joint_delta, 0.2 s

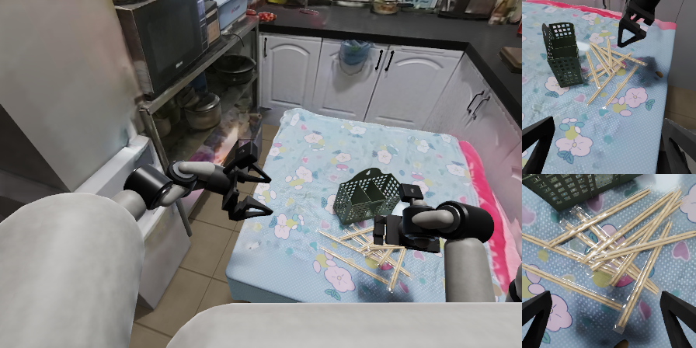R joints 26 13 18 -141 34 89 19, 402 -277 158, 42 -7 -90, -17 -99 -1, 89. L joints 2 52 -12 -129 18 16 -64, 433 43 282, 1 -89 -45, -100 -1 0, 89. Torso joints 618. Base. Camera 64 58 725, 70 0 -71, 0 -100 0

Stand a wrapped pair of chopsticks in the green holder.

B510501504
